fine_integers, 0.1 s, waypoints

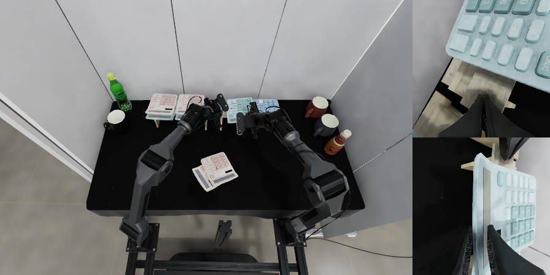R 414 -141 183, 55 25 -80, 81 7 58, 15. L 494 -33 132, 51 -44 -74, -85 -40 -35, 0. Camera -128 41 985, 50 -1 -87, -3 -100 -1
41365,-14148,18333,17898,20902,8360,1462,49384,-3290,13209,23292,-16823,11132,0

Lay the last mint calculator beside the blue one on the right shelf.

42788,-13388,17533,18744,20712,9256,0,49189,-3084,12009,23483,-16868,10555,0
